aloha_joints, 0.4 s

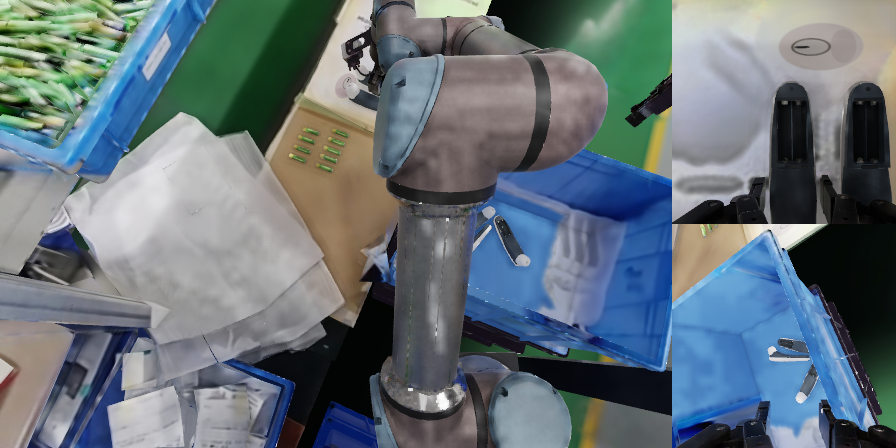R joints 86 -75 99 -97 -70 130, 502 -49 245, -27 35 -90, 64 -63 -44, 43. L joints 92 -40 79 -129 -90 -64, 724 396 22, 0 0 -100, -92 39 0, 48. Camera 103 494 903, 27 1 -96, 1 -100 -1
[1.598, -0.702, 1.384, -2.249, -1.573, -1.124, 0.55, 1.502, -1.310, 1.733, -1.695, -1.226, 2.262, 0.49]

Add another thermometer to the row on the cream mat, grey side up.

[1.548, -0.901, 1.486, -2.146, -1.579, -1.102, 0.55, 1.502, -1.310, 1.733, -1.695, -1.226, 2.262, 0.48]
